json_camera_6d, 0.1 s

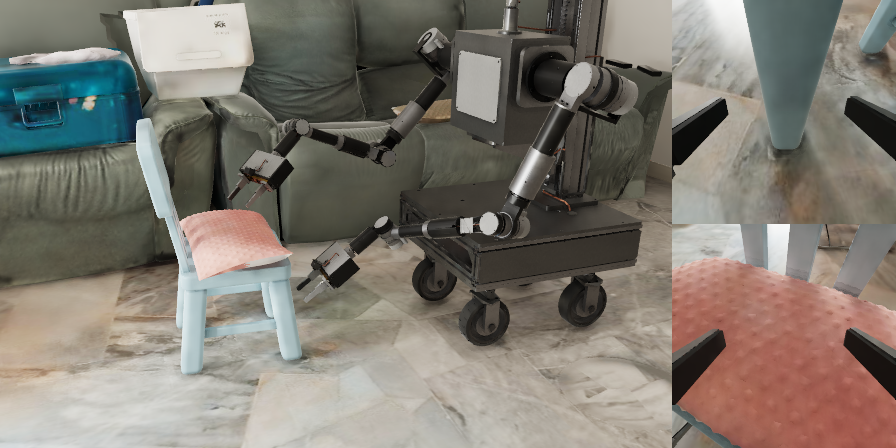R -276 -70 1987, -59 76 -29, -66 -25 71, 82. L -89 192 1932, -76 65 -2, -27 -28 92, 82. Base. Camera 719, 0 -94 -34
{"right": {"position": [-0.276, -0.070, 1.987], "rotation": [-0.464, -0.603, -0.649, -0.664, -0.248, 0.706], "gripper": 0.082}, "left": {"position": [-0.089, 0.192, 1.932], "rotation": [-0.599, -0.703, -0.383, -0.266, -0.277, 0.923], "gripper": 0.082}, "base": [0.000, 0.000, 0.000]}

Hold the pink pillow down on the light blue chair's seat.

{"right": {"position": [-0.277, -0.067, 1.975], "rotation": [-0.459, -0.603, -0.652, -0.669, -0.249, 0.700], "gripper": 0.082}, "left": {"position": [-0.089, 0.191, 1.932], "rotation": [-0.599, -0.703, -0.383, -0.266, -0.277, 0.923], "gripper": 0.082}, "base": [0.000, 0.000, 0.001]}
